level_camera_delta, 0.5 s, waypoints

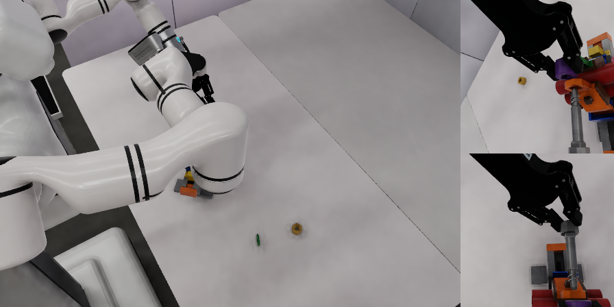R -86 754 594, 10 92 38, 97 0 -25, 26. L -62 770 700, 54 66 -53, -69 70 18, 22. Camera 935, 0 82 57, 100 0 0

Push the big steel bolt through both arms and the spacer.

R500513500499500500487 L499501501500500500488
